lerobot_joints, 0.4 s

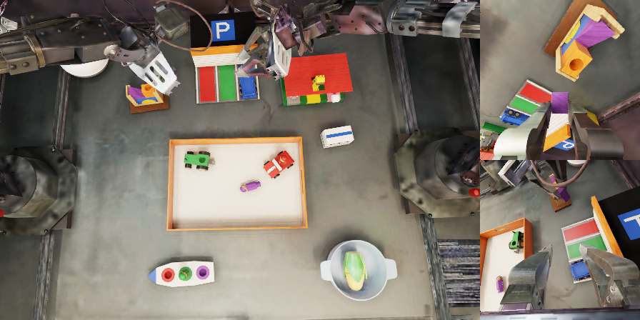R joints -43 13 24 80 38 -88, 234 -23 133, -7 82 -56, 95 -12 -29, 40. L joints 34 4 27 7 41 -9, 240 144 90, 24 -25 -94, 77 64 2, 19. Camera -108 -17 725, 22 1 -98, -4 -100 -2
{"right_j1.pos": -42.7, "right_j2.pos": 13.4, "right_j3.pos": 23.9, "right_j4.pos": 79.8, "right_j5.pos": 38.1, "right_j6.pos": -87.7, "right_grip.pos": 63, "left_j1.pos": 34.0, "left_j2.pos": 3.7, "left_j3.pos": 26.9, "left_j4.pos": 7.3, "left_j5.pos": 40.9, "left_j6.pos": -9.0, "left_grip.pos": 30}

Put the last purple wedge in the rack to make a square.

{"right_j1.pos": -44.1, "right_j2.pos": 13.3, "right_j3.pos": 25.3, "right_j4.pos": 86.4, "right_j5.pos": 40.6, "right_j6.pos": -93.6, "right_grip.pos": 64, "left_j1.pos": 39.5, "left_j2.pos": 2.4, "left_j3.pos": 22.9, "left_j4.pos": -4.1, "left_j5.pos": 51.9, "left_j6.pos": 12.4, "left_grip.pos": 11}
